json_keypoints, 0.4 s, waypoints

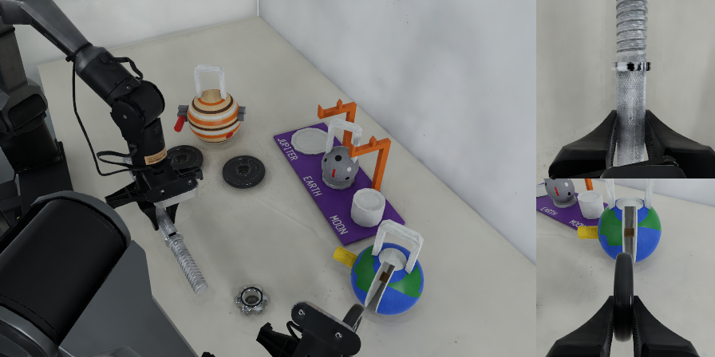R 319 -362 93, 72 41 -56, 48 -88 -3, 15. L 178 -14 59, -6 -14 -99, -99 -8 7, 24. Camera 126 -558 669, 31 64 -71, 89 -45 -1
{"right": {"points": [233.0, -411.4, 160.7, 310.8, -346.8, 93.7, 327.8, -377.8, 92.8]}, "left": {"points": [185.5, 3.2, 177.9, 156.0, -15.8, 61.0, 199.9, -12.2, 57.7]}}

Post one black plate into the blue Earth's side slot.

{"right": {"points": [238.8, -415.5, 173.2, 325.3, -356.1, 114.2, 335.0, -373.6, 114.1]}, "left": {"points": [190.2, -7.7, 180.3, 182.5, -29.5, 62.1, 202.5, -28.9, 62.4]}}
